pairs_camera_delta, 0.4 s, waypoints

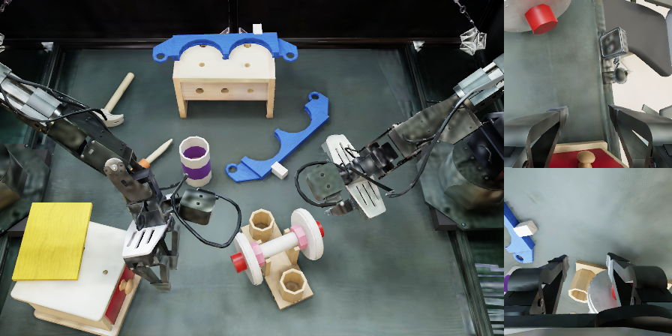R 131 58 902, -47 45 76, 42 87 -26, 41. L -134 174 796, 29 85 44, -10 49 -87, 47. Camera 857, 2 -55 -84

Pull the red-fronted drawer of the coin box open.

R: position x=-22 y=-25 z=+23 rotation rx=+10.7 ry=-4.4 rz=-17.6 grip=+1 | L: position x=-8 y=+0 z=-3 rotation rx=+8.8 ry=-4.5 rz=+9.6 grip=+1
